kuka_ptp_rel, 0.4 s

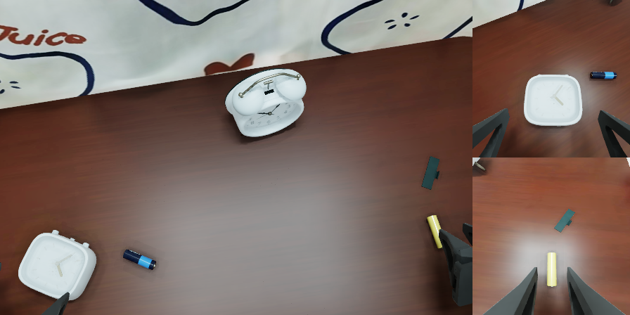R joints 4 21 1 -110 -21 -3 59, 406 -271 63, 72 7 -70, 10 -99 0, 32. L joints 1 -35 4 99 41 -28 -56, 414 312 87, 63 -36 -69, -50 -87 -1, 99. Camera 352 48 739, 29 -4 -96, -13 -99 0

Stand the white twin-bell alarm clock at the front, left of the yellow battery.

R: PTP_REL {A1 -0.89, A2 -1.04, A3 0.50, A4 0.73, A5 -2.10, A6 -1.15, A7 -1.65}
R: GRIP(33.8)
L: GRIP(100.0)
